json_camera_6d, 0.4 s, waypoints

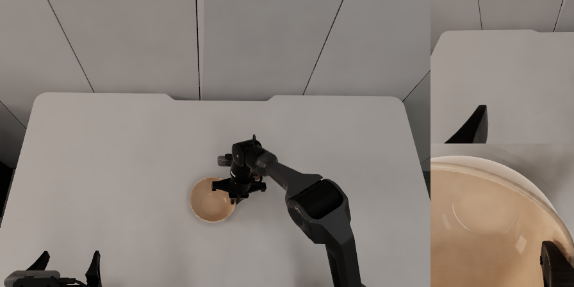R 57 166 1011, -14 65 75, 99 4 16, 5. L -299 237 703, 0 -60 80, 100 -1 0, 100. Camera 1043, 2 -42 -91
{"right": {"position": [0.057, 0.166, 1.011], "rotation": [-0.074, -0.759, 0.647, 0.987, 0.037, 0.156], "gripper": 0.005}, "left": {"position": [-0.299, 0.237, 0.703], "rotation": [-0.009, -0.799, -0.601, 1.000, -0.007, -0.004], "gripper": 0.100}}

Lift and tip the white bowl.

{"right": {"position": [0.058, 0.159, 1.001], "rotation": [-0.073, -0.754, 0.652, 0.985, 0.049, 0.167], "gripper": 0.000}, "left": {"position": [-0.299, 0.237, 0.703], "rotation": [-0.009, -0.799, -0.601, 1.000, -0.007, -0.005], "gripper": 0.100}}
